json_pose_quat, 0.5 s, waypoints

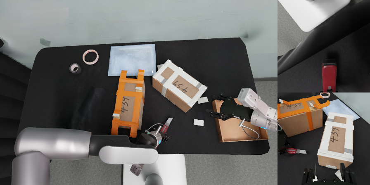R 429 -234 220, 41 71 -57, 87 -50 0, 53. L 328 -46 44, 15 -23 -96, 53 84 -12, 28. Camera 288 -4 863, 28 9 -96, 2 -100 -8
{"right": {"position": [0.429, -0.234, 0.220], "rotation": [0.232, -0.767, -0.445, -0.399], "gripper": 0.053}, "left": {"position": [0.328, -0.046, 0.044], "rotation": [0.106, 0.267, 0.953, -0.093], "gripper": 0.028}}

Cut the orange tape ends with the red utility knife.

{"right": {"rotation": [0.233, -0.768, -0.444, -0.399]}, "left": {"position": [0.376, -0.051, 0.142], "rotation": [0.070, -0.031, 0.951, -0.298], "gripper": 0.000}}
